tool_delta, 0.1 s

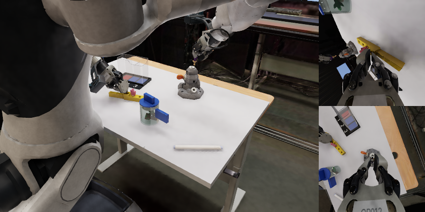R 137 328 895, -37 74 56, 85 4 52, 6. L -134 457 851, 70 68 -21, -66 73 20, 0. Camera 490, 0 53 85, 100 0 0

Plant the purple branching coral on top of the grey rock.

R504499505499500500494 L501512500497500499500
